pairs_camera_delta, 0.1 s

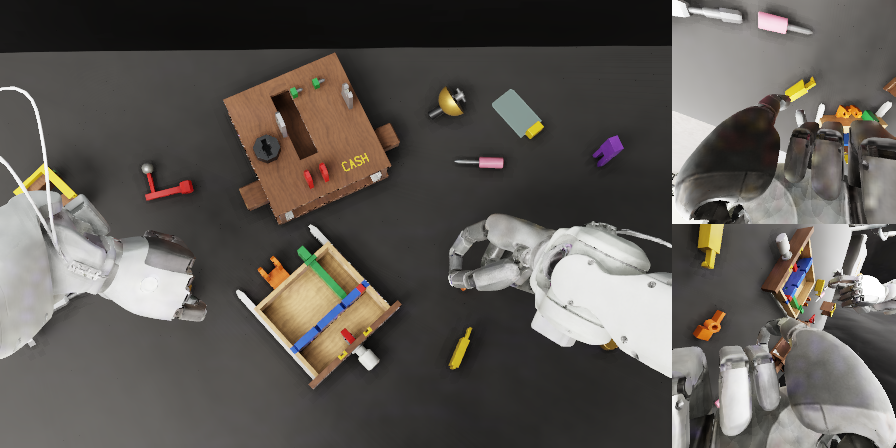R 143 58 959, -64 44 63, -34 58 -75, 0, tips -42 -88 187, -40 -93 187, -23 -75 100, -5 -78 94, 15 -85 83. L -206 94 974, 4 10 99, 99 11 -5, 19, tips -40 83 194, -39 109 193, -17 77 102, 2 78 96, 21 80 84. Camera 1026, 0 -23 -97

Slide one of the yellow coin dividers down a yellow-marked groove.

R: position x=+0 y=+0 z=+0 rotation rx=+0.0 ry=+0.1 rz=-0.1 thumb thumb_x=+0 thumb_y=+0 thumb_z=+0 index index_x=+0 index_y=+0 index_z=+0 | L: position x=+2 y=+2 z=+10 rotation rx=-0.1 ry=+0.2 rz=+0.0 grip=+2 thumb thumb_x=+0 thumb_y=+1 thumb_z=+0 index index_x=+0 index_y=+0 index_z=+0 middle middle_x=+0 middle_y=+0 middle_z=+0
